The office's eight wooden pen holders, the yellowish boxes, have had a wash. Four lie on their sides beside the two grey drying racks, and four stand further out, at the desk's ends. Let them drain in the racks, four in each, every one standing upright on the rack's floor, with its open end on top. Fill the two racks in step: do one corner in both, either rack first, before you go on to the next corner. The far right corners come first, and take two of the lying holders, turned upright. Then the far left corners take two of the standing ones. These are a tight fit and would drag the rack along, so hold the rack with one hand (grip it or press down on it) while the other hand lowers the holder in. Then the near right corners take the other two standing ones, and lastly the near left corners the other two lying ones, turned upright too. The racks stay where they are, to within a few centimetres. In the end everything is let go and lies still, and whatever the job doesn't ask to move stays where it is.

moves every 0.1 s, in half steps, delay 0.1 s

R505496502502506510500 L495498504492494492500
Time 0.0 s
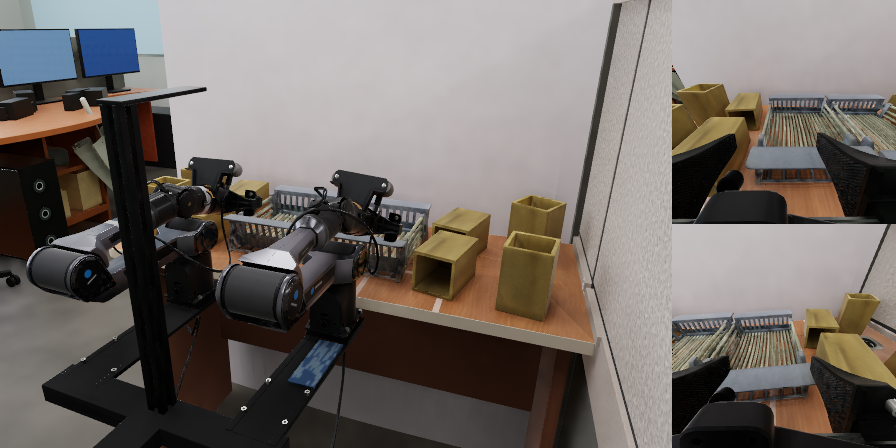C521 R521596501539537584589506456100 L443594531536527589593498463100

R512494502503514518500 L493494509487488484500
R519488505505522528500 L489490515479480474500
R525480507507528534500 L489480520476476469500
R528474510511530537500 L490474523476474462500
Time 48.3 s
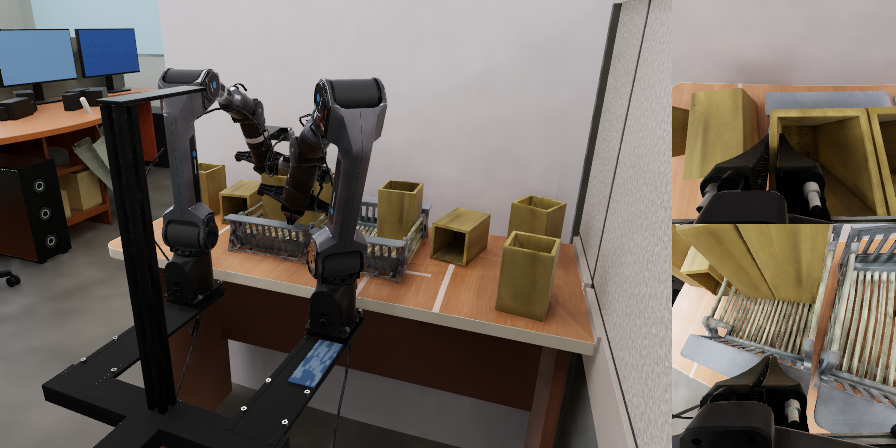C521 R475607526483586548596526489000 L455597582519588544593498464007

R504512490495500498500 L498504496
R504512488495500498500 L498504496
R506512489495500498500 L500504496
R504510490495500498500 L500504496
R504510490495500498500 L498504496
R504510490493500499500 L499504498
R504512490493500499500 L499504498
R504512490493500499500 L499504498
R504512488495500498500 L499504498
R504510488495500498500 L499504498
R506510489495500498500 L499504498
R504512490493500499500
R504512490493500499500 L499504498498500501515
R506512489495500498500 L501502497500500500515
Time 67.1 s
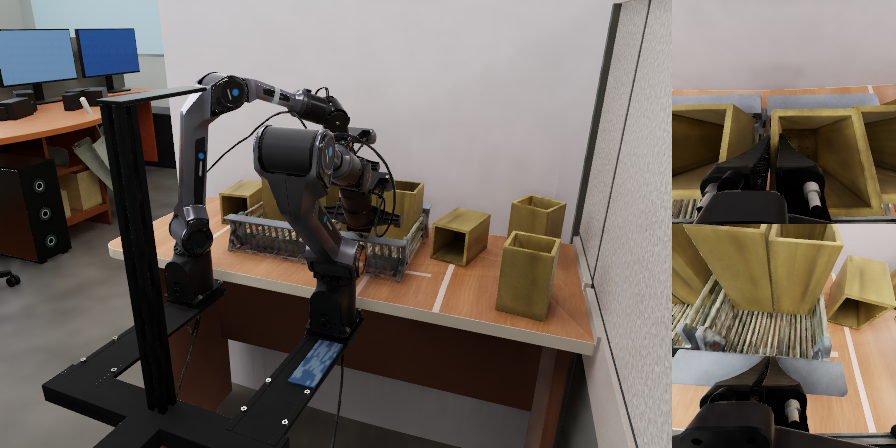C521 R517607508520578559595499469000 L506594560521585549593499463007

R501510493 L500516504
R501510493 L499514503
R501510493 L497510503
R501510491 L497508503
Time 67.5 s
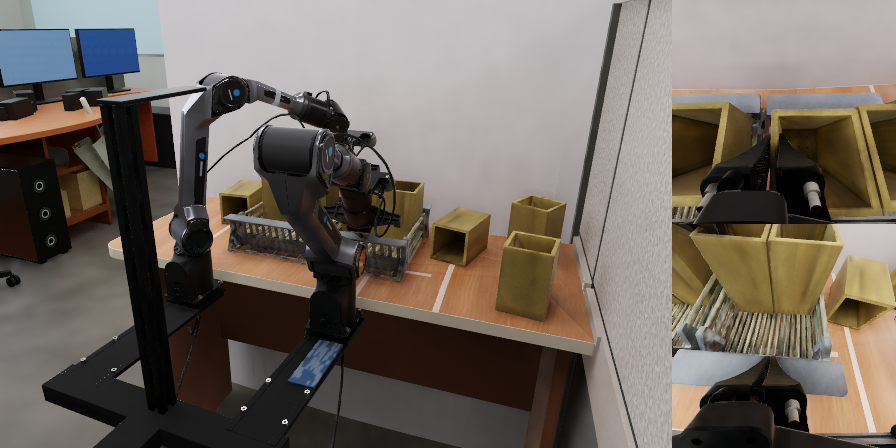C521 R517607508520578559595499468000 L507596560521584550593498463007

R501510491 L496508502
R501510491 L496508502
R501510491 L496508502
R501510491 L496508502
R501510493 L496506502
R501510491 L498506501
R501510491 L498506501
R501510491 L500506500
R501510491 L500506500
R501510491 L500506500
R501510491 L500504500
R501510491 L499504498
R501510491 L499504498
R501510491 L500504500
R501510491 L500504500
R501510491
R501510491
R501510493
R501510491 L499504498498498501515
R501510491 L499504498498498501515
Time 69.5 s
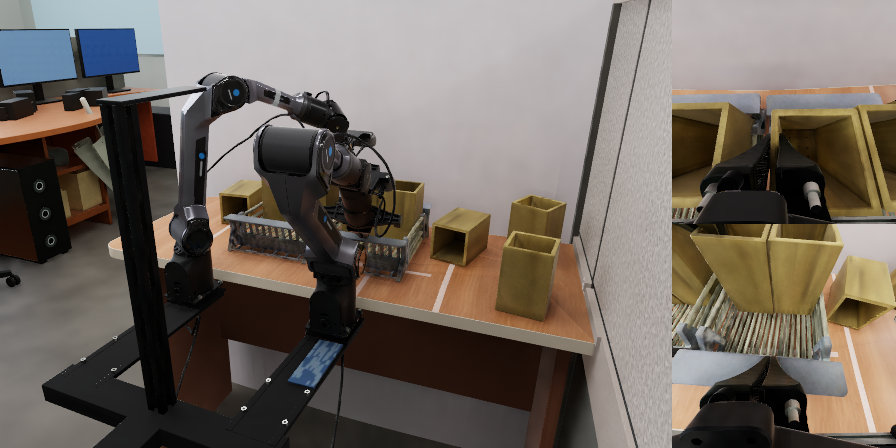C521 R517607508520578559595499468000 L507596560522584550593498463009

R501510491 L497478499499498503511
R501510491 L495442498
R501486491 L493414499
R499462492 L492396497
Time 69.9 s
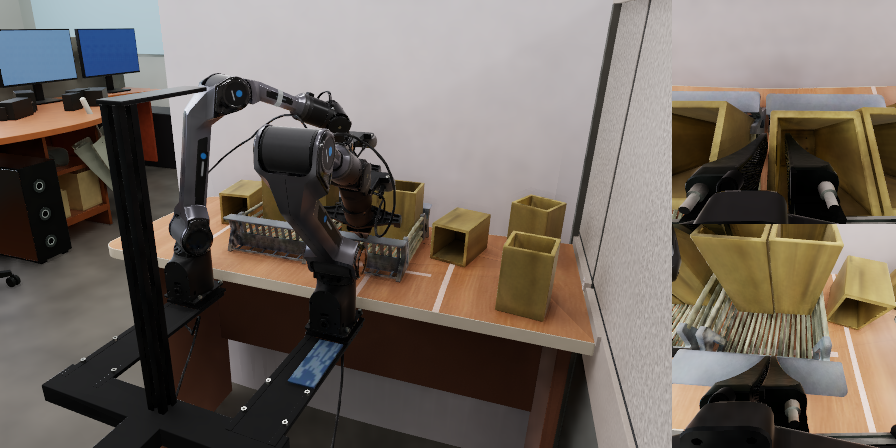C521 R517607508520578559595499468000 L507594560520585549594498465021

R508430494494504500500 L471392503506502500500
R521400504497506499500 L450394510509502501500
R551396520502508495500 L428420519513500501500
R577406529505510491500 L416444526518498501500
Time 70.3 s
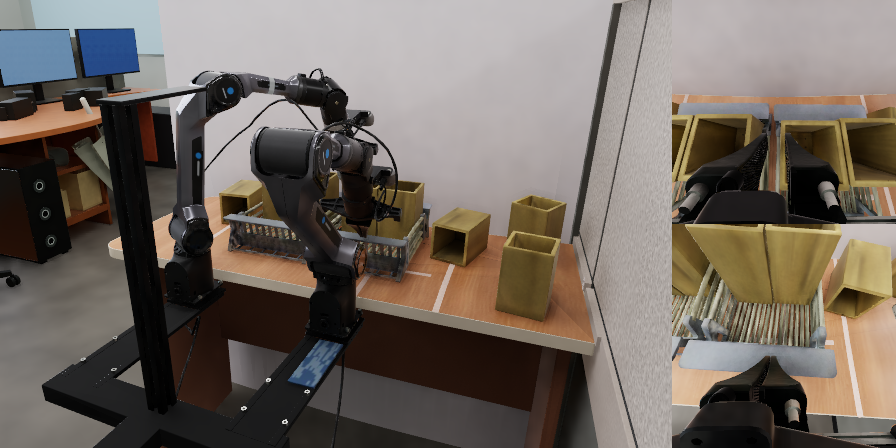C521 R517602503518585549594499467000 L504582561521584551594498465021

R588422531501510493500 L409462527520496502500
R568438528505508491500 L435472520517500504500
R572446522505506491538 L436474522519500503517
R584450515505508491538 L426474524520500501517
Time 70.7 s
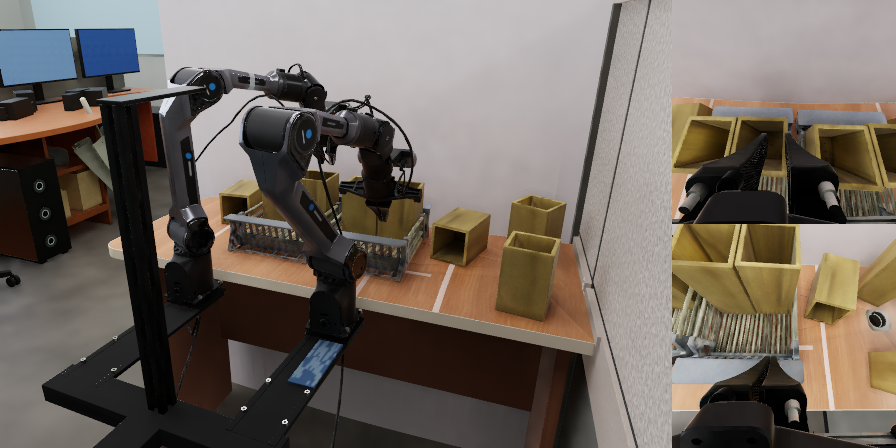C521 R528596505520588543593497462005 L491579565519580557595501468025

R599450513503508492527 L416476526522500502509
R578452516507506491507 L436476522518500501500
R580454506509504490500 L435478520519500503500
R587454497509506490500 L429480521520500502500
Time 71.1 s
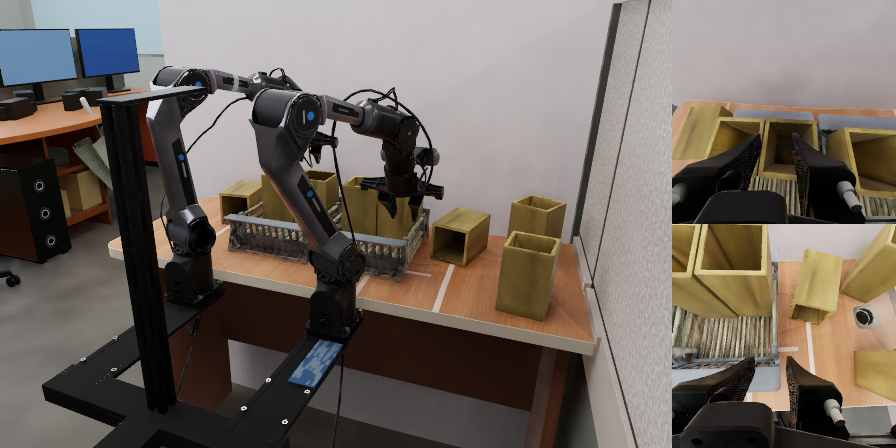C521 R538595504519590538591498459038 L480579569518576563596502471038

R599452489508506488500 L417482524523498503500
R580454495508504488500 L437478520519500503500
R579454487510504487500 L436480518519500505500
R583454476510506487500 L428482519521498504500
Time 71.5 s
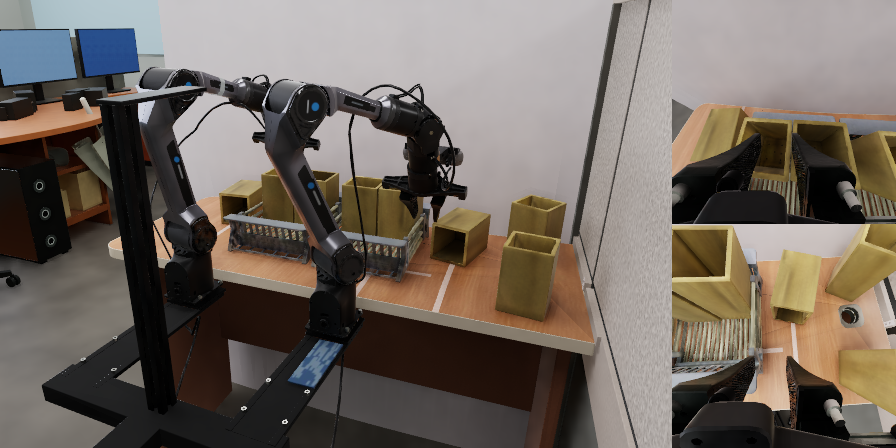C521 R549593501519591537590499456038 L469579573516571569596504473038

R595454467509506485500 L415486520524498505500
R578456479508504484500 L435484516519498505500
R576458475508504484500 L438486513519500505500
R581458466509504485500 L431490511519498505500
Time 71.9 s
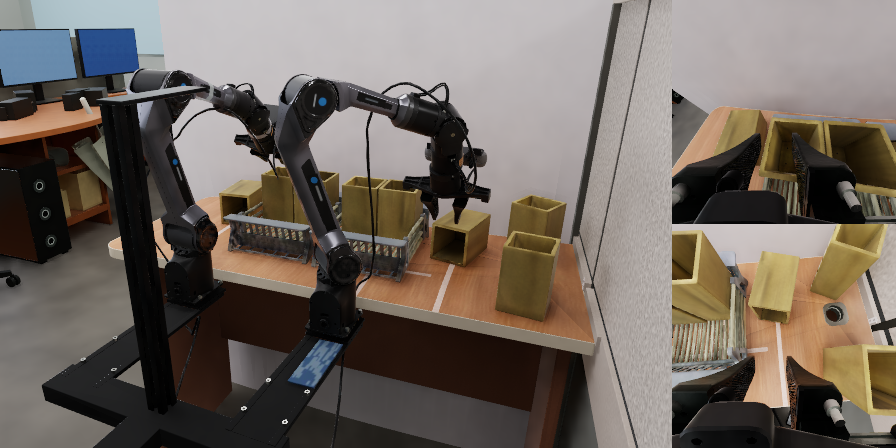C521 R558592496519591538589501454038 L457581576513565575597507477038

R592458456511506485500 L417496513521498504500
R575458467508504484500 L437492509518500506500
R575464467508504484500 L441498505518500506500
R577466462508504484500 L438504502518502506500
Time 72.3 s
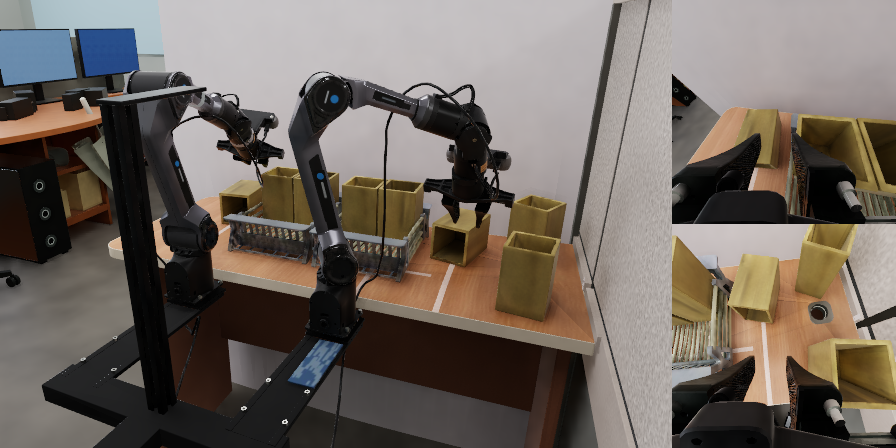C521 R568592489520590540588502452038 L446583577511559580598508480038

R586470452508506484500 L425514503517500504500
R570468465506504482500 L445504503514500503500
R564470467506504482500 L452510498512502504500
R564472467506504482500 L448520493513504505500
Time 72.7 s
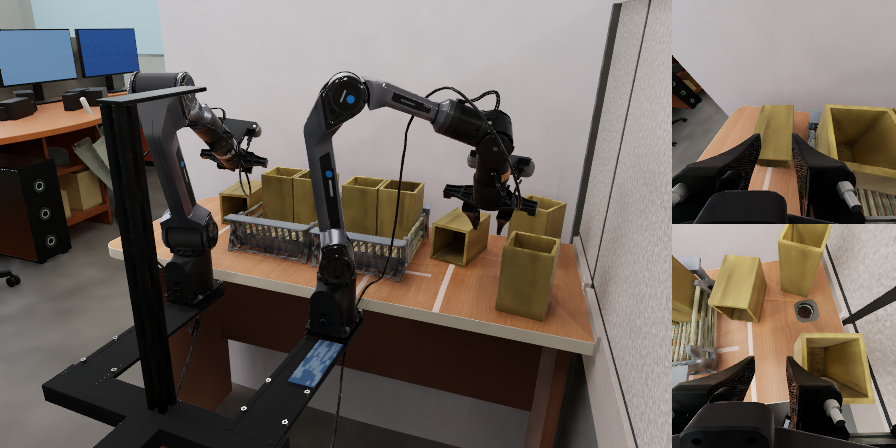C521 R576593483520588542587503451038 L435588577510555583598508482038

R568472461506504482500 L438534491510504504500
R556470473504504483500 L439542488509506505500
R541466483502504484500 L441544488506504500500
R532464493502502484500 L444546484507508501500
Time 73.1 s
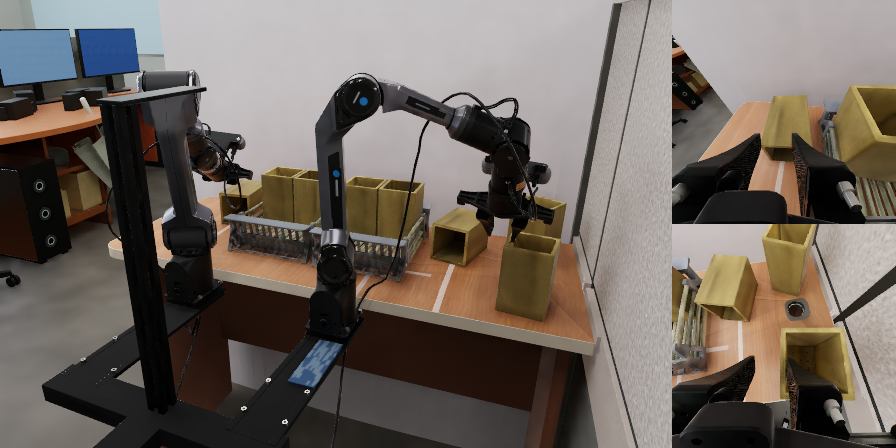C521 R581594479521587544587504450038 L425596575511552585598507482038

R530464494501502482500 L452548489506510500500
R530464494501502482500 L464546496506510500500
R530464494499504483500 L473540498504510500500
R524470495500504485500 L478532500504510500500
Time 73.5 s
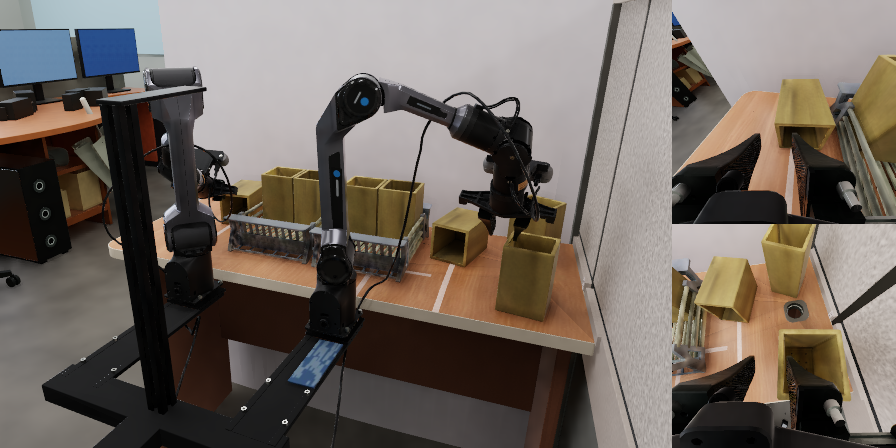C521 R582593479522587545587503451038 L418605573516550585598503480038

R516478496500504489500 L487518501503508503500
R509486496500502494500 L496514506503508503500
R506492498 L501514508503506503500
R502496499 L504514509503506503500
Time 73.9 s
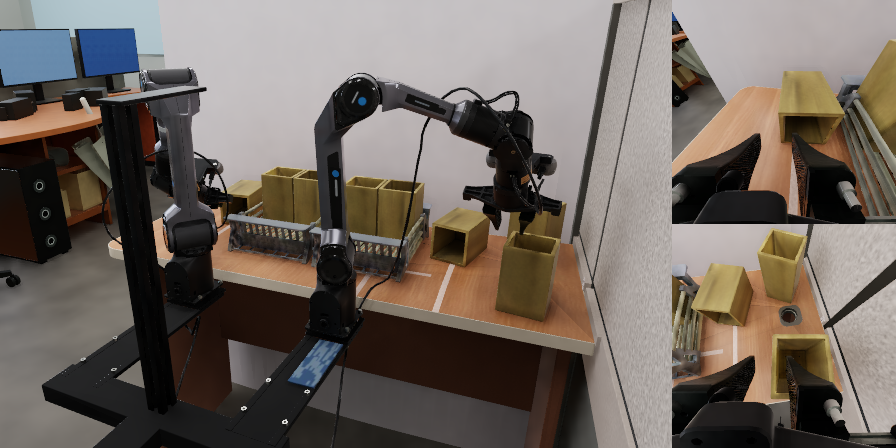C521 R584590478526586545586500450038 L416611573520549585597499477038

L502510510503506503500
L500508511503504503500
L498506512505504502500
L497506514505504502500
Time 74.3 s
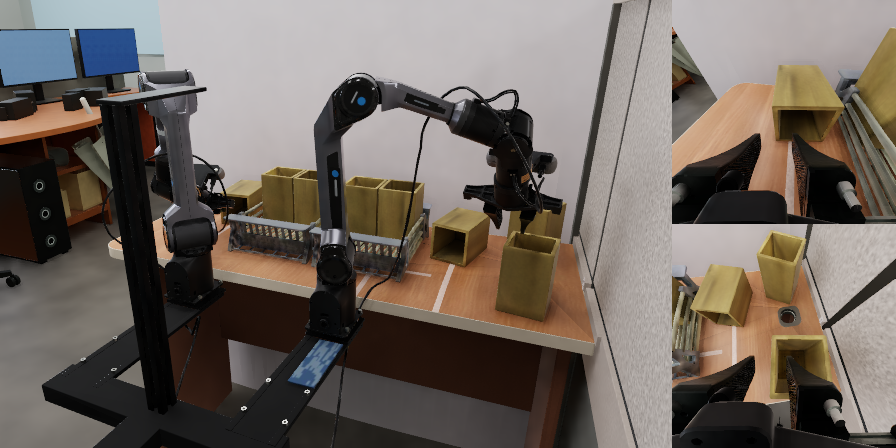C521 R585590478527586544586499450038 L418614574524549584597497475038

L497502514506502504500
L495496513505502507500
L492490512506500508500
L491488510505502507500
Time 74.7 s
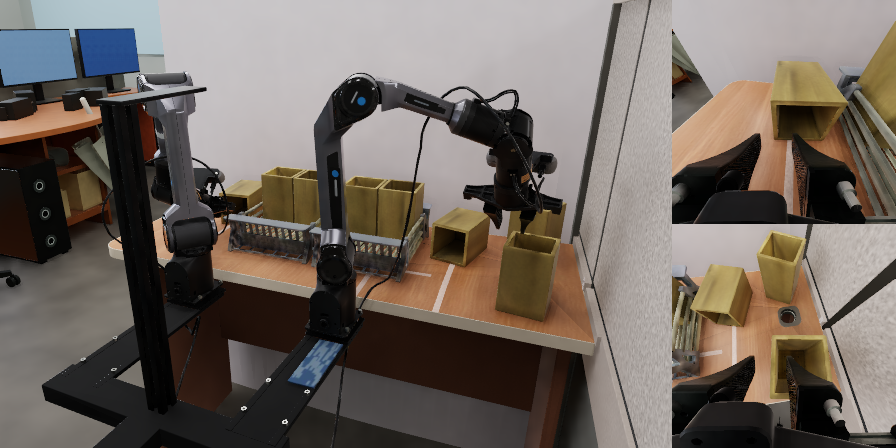C521 R585590478527586544586499450038 L418616574525548584596495474038

L493488509505502507500
L493488509505502507500
L497490508505502507500
L498492505502502506500
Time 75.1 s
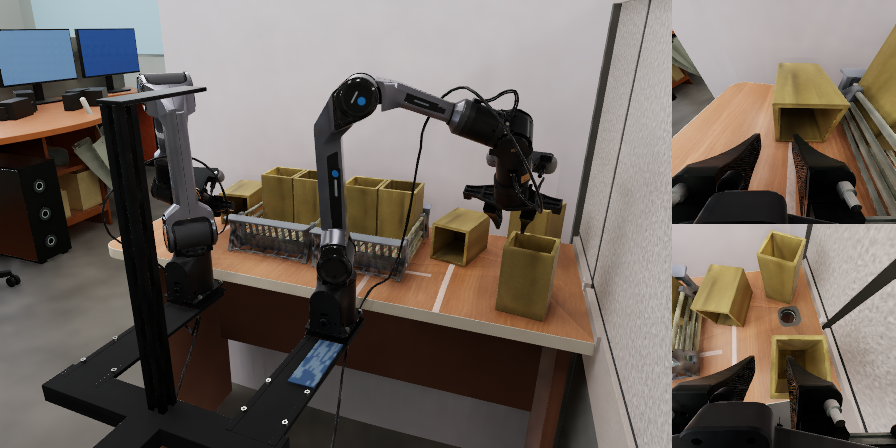C521 R585590478527586544586499450038 L418616575525548584596496474038

L499494503
L496496502
hold
hold
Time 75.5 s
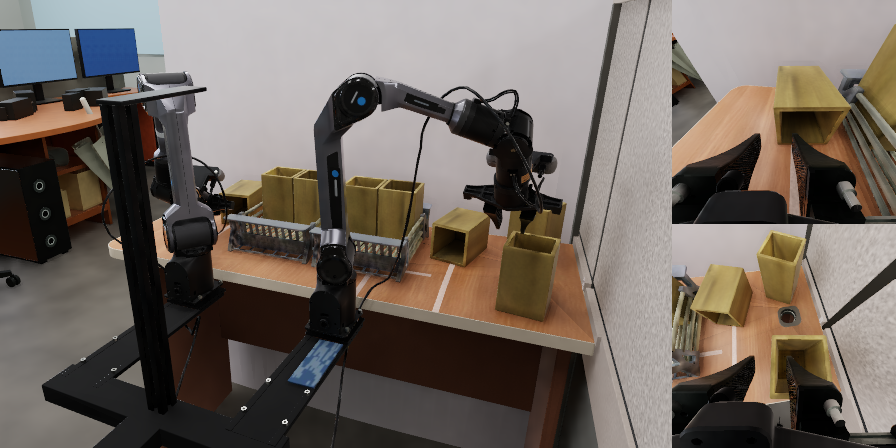C521 R585590478527586544586499450038 L417615576524547585596499473038

hold
R502522504
R506542508
R507562512
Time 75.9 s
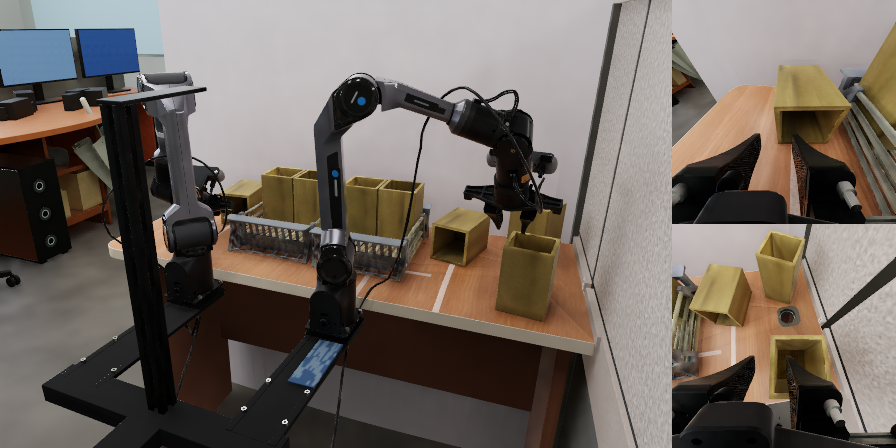C521 R585590478528585544586498449038 L417615576524547585596499473038

R508572518
R506568519
R503560518
R501540513502500504487
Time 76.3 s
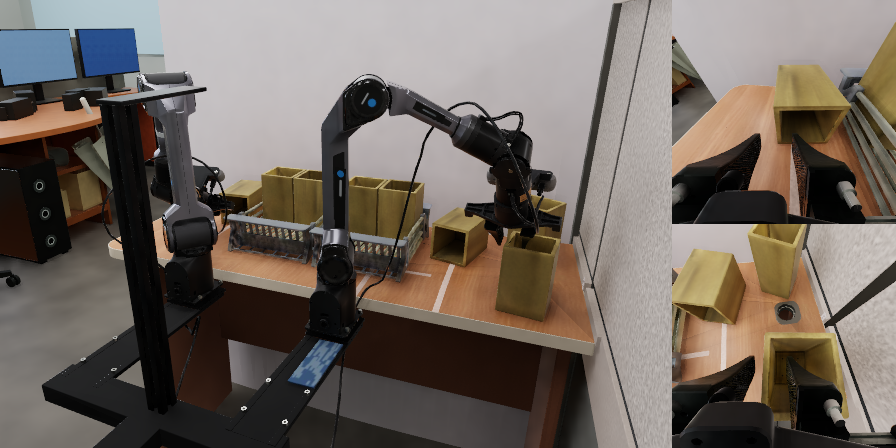C521 R587601480528586543586497449038 L417615576524547585596499473038

R497526510502500504486
R495516509502500504493
R494514507
R492514508
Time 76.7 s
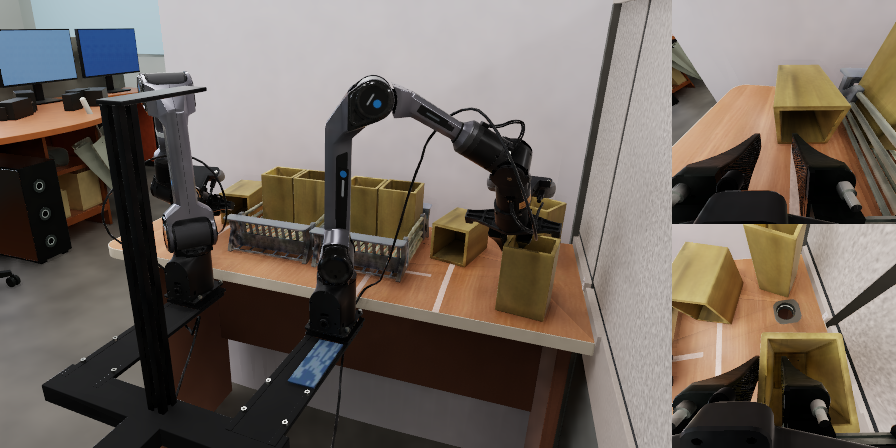C521 R588602480529586543586497449025 L417615576524547585596499473038

R492512508
R493510505502500504476
R497506503501500502476
R498504501501500502490
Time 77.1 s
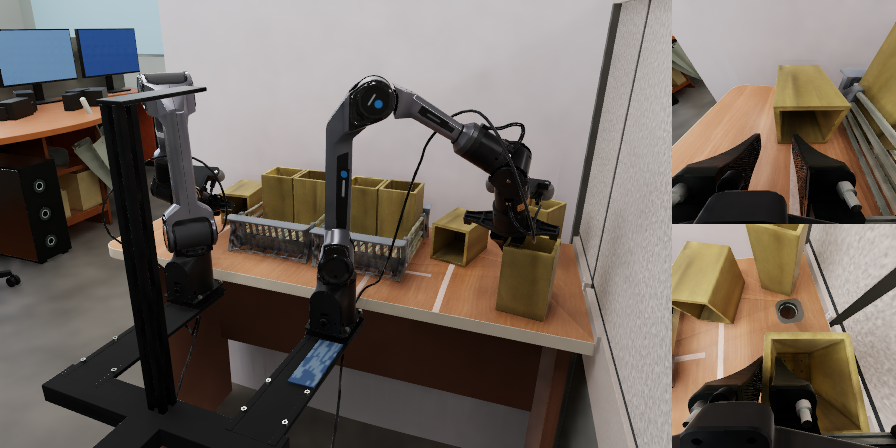C521 R587603481527586544586498449009 L417615576524547585596499473038

R500502500500500500494
R500502500500500500494
R500502500500500500494
R500476500
R500448500
R484420513
R471396523497498499494
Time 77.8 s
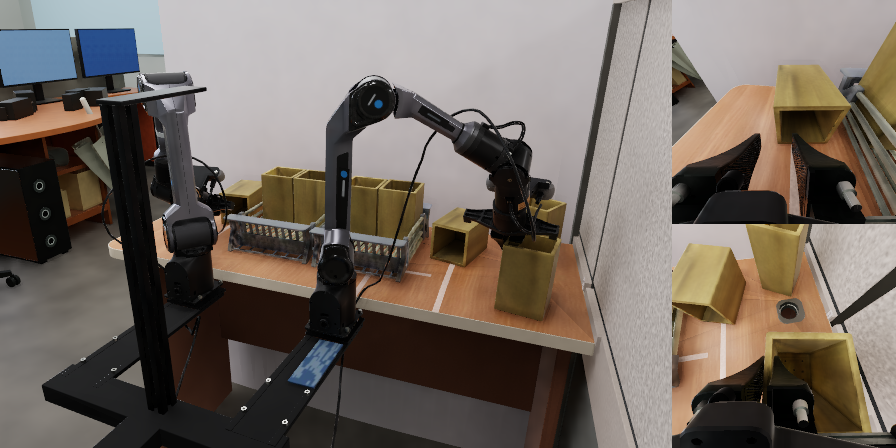C521 R586602481526586544586500449007 L417615576524547585596499473038

R463406530497496497494
R464430528
R468450522497498497494
R476460516
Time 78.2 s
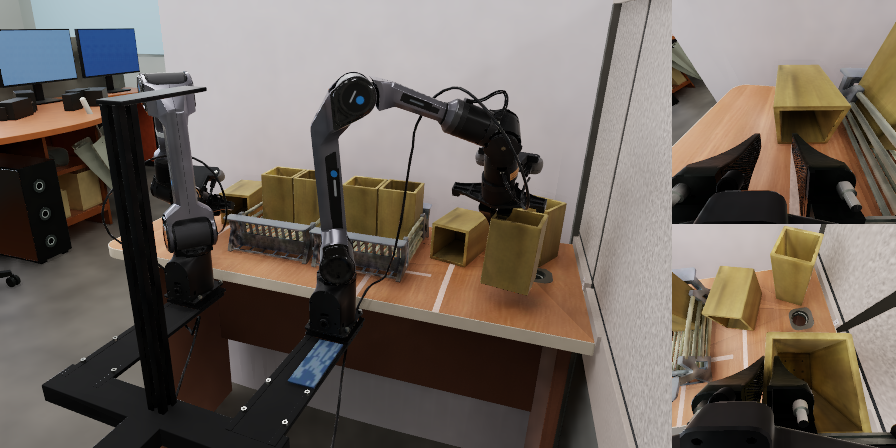C521 R580591486523587544587503450007 L417615576524547585596499473038

R481464512497500497494
R485470506
R487472505
R489470505498498494494
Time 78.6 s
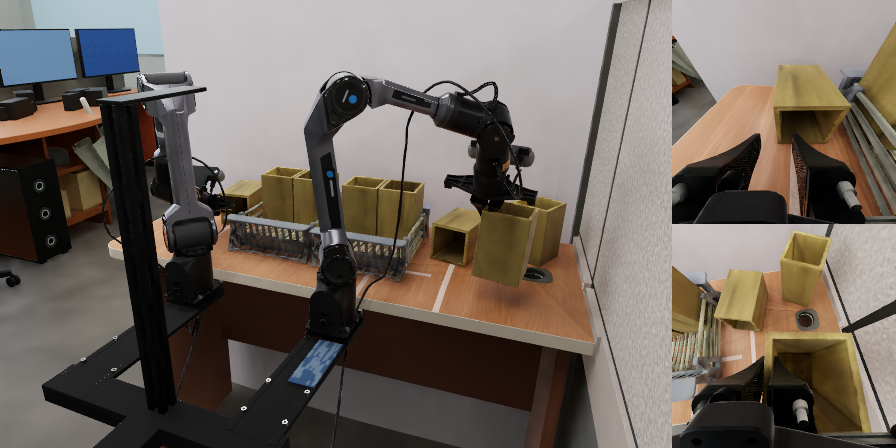C521 R576589489521588543587503450007 L417615576524547585596499473038

R489472505498498494494
R486472503
R488472503496500495494
R492476501498500494494
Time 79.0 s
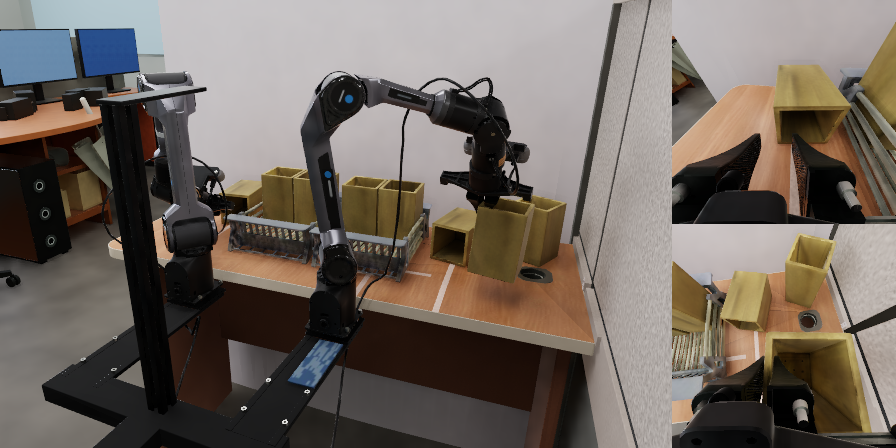C521 R574588490521588543587503451007 L417615576524547585596499473038

R497478499
R501480497498500494494
R500480496498500494494
R500480496498502494494
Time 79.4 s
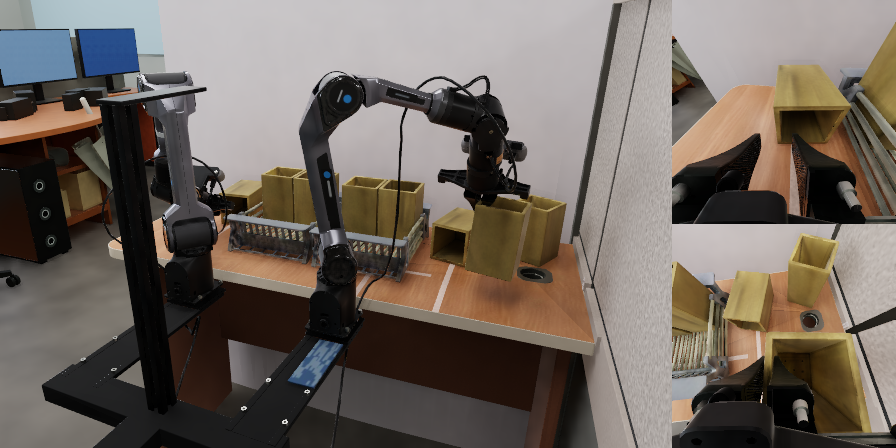C521 R573587491520588542587504451007 L417615576524547585596499473038

R500480496500500494494
R503480497500500494494
R504486498
R504490500
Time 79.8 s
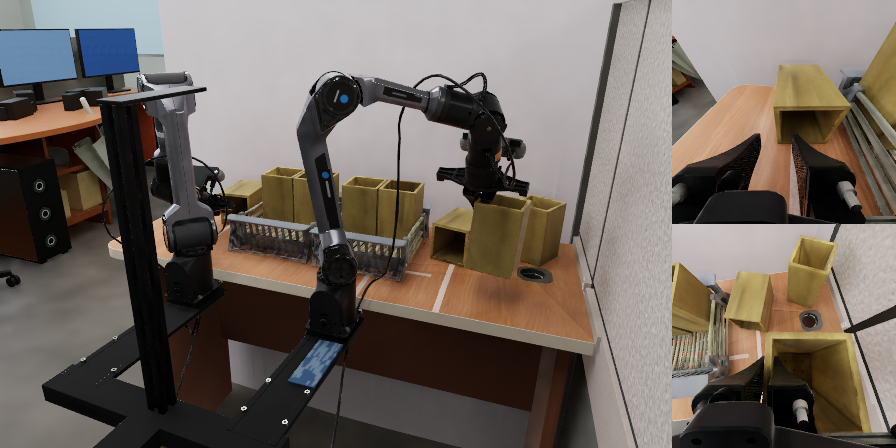C521 R573586490521588542587502451007 L417615576524547585596499473038

R502494499
R502498499
hold
hold
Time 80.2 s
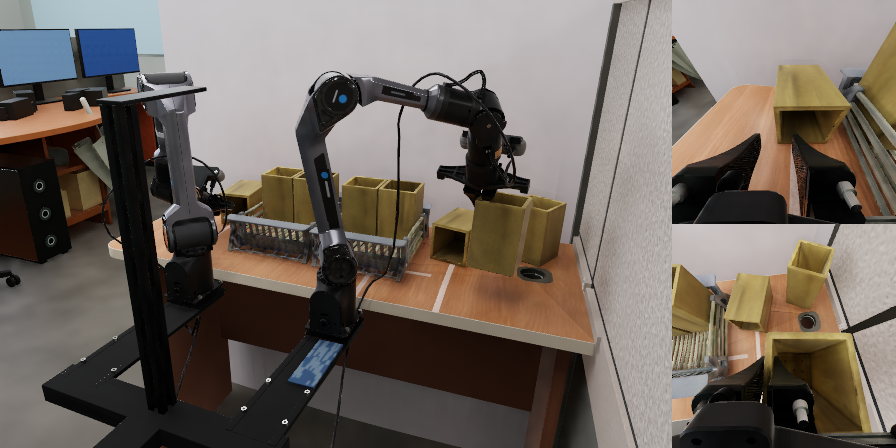C521 R573585490522588542587501451007 L417615576524547585596499473038

hold
R479490517498498501494
R455482534497498503494
R452482535
R444484538499498507494
R436486539499498509494
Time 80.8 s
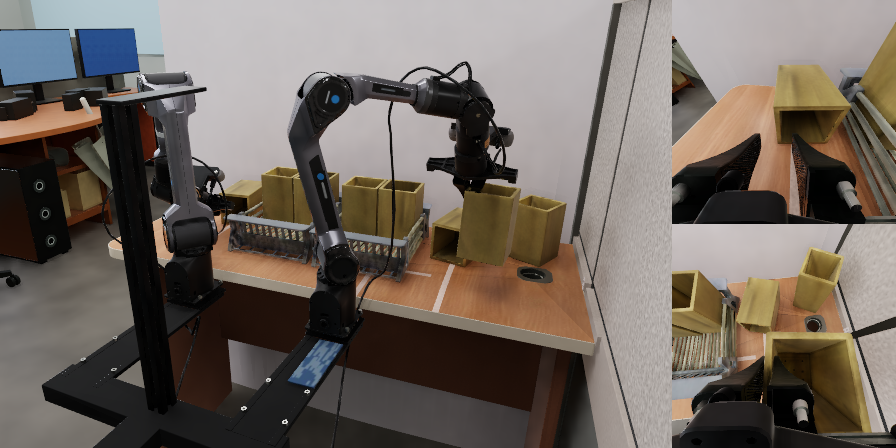C521 R568581495522588541588500453007 L417615576524547585596499473038

R429486542497498510494
R447494528499500507494
R447498528499500507494
R439498531499498507494
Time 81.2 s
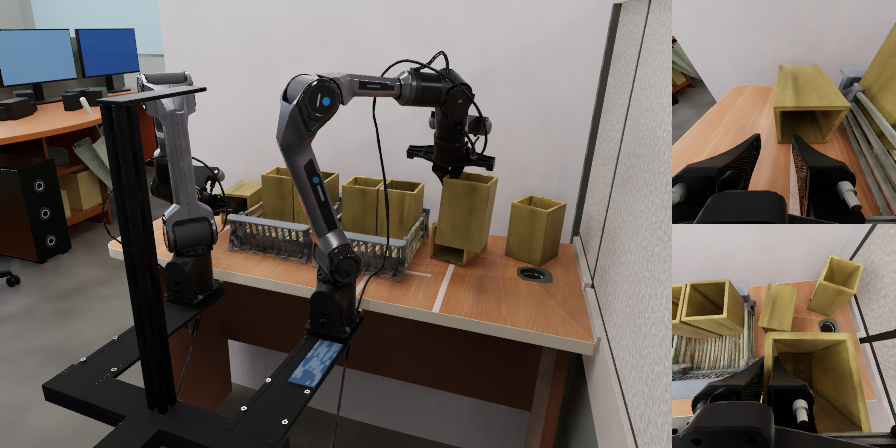C521 R558577502519589542589502455007 L417615576524547585596499473038

R428494540499498507494
R448500526498500505494
R447500524498500505494
R440500527498500505494
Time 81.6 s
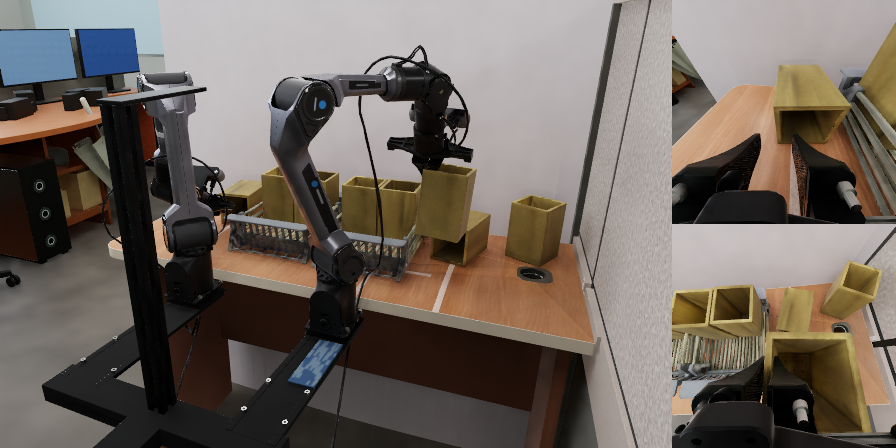C521 R549575508517589542590503457007 L417615576524547585596499473038

R428498534498498505494
R449502523498502505494
R448502521498502505494
R441500524498500505494
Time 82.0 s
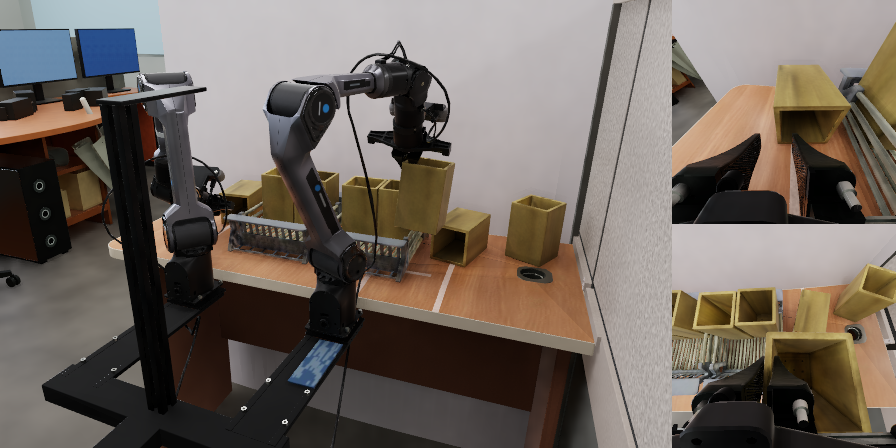C521 R539573513515589543591505458007 L417615576524547585596499473038

R429498532
R424496531498500505494
R425494533500500504494
R429490532
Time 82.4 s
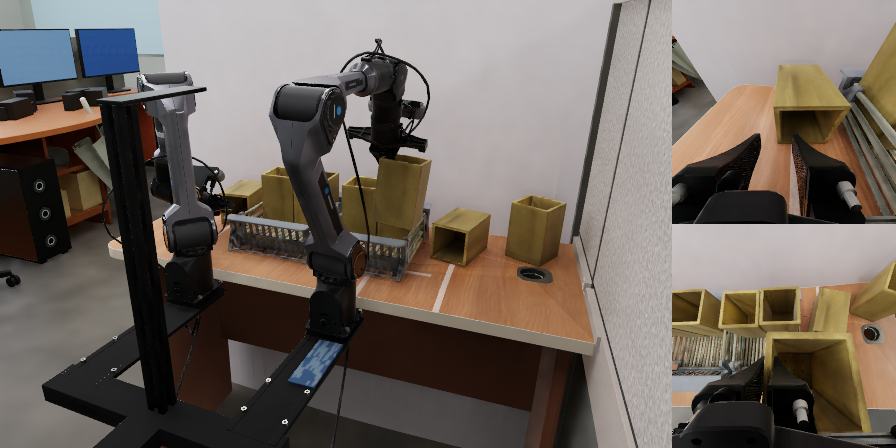C521 R526572518511590542591507460007 L417615576524547585596499473038

R429490532503500501494
R427490532
R431492533503500501494
R430494535
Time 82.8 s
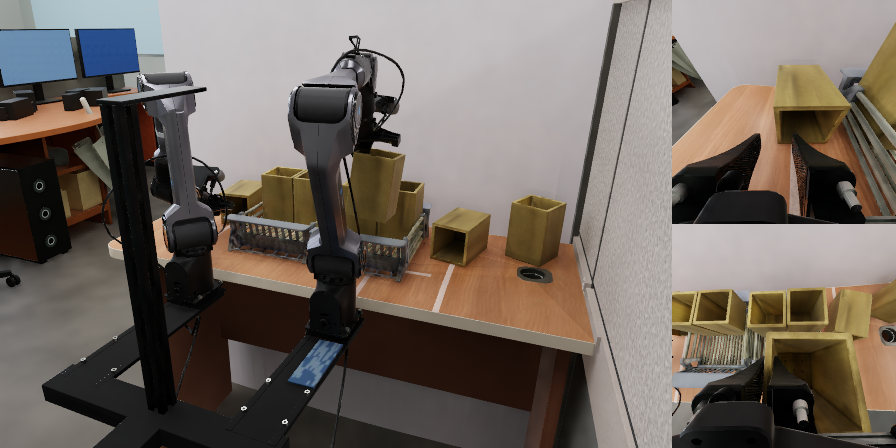C521 R513570523509590543592509462007 L417615576524547585596499473038

R428500536502500499494
R426502537
R427504539503502497494
R426504541
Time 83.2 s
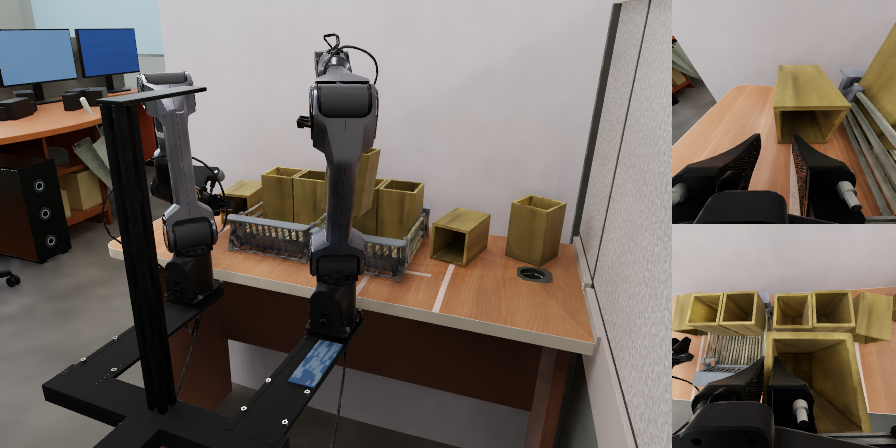C521 R500569529508589545593510464007 L417615576524547585596499473038

R426506541503502497494
R428508547504502494494
R432512550503502492494
R433514552503502490494
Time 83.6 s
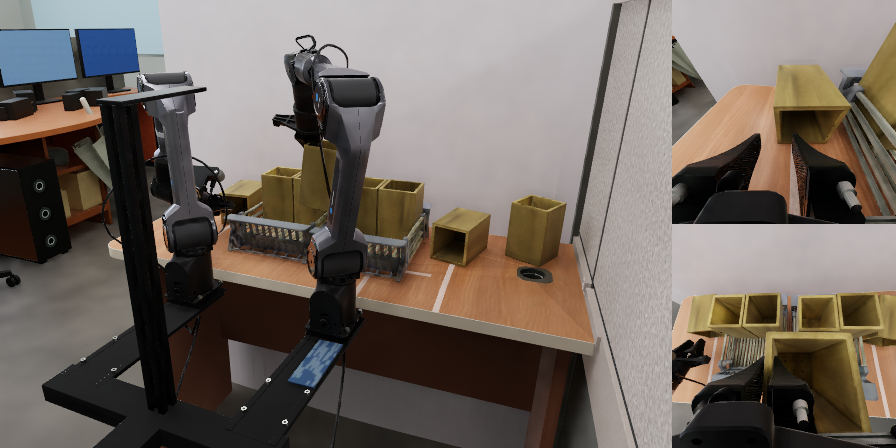C521 R487569535509588546593509464007 L417615576524547585596499473038

R440520553503504490494
R449524549502504488494
R462526544502504488494
R470524538500502489494
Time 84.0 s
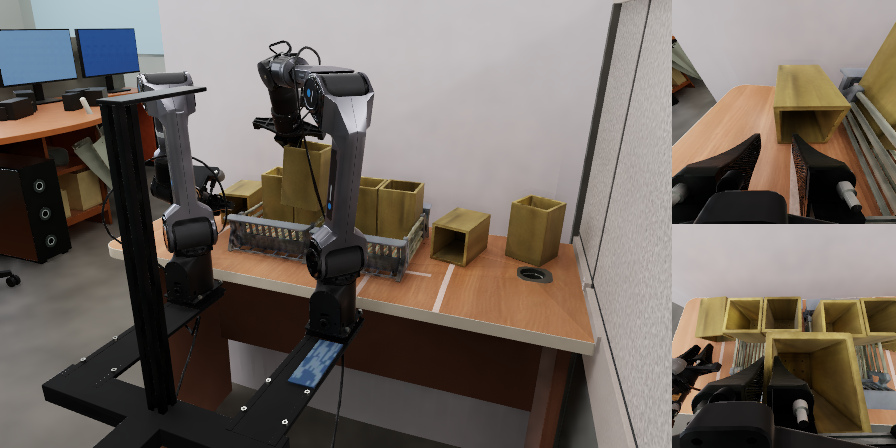C521 R476572543513587547593506463007 L417615576524547585596499473038

R485516526501502493494
R487516521501502493494
R488516518501502493494
R488516518500502494494
